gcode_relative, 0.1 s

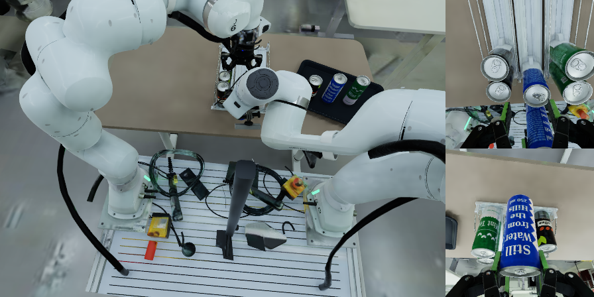R 261 -18 182, 55 6 -83, -12 99 0, 54. L 344 0 184, -7 0 -100, -1 -100 0, 61. Camera -305 16 907, 43 3 -90, 8 -100 1

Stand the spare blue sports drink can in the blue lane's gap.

T1 G91 G1 X0.0 Y0.0 Z0.0 A0.0 B0.0 C0.0 S13.1
T2 G91 G1 X0.8 Y-1.2 Z-0.7 A0.0 B0.0 C0.0 S61.9
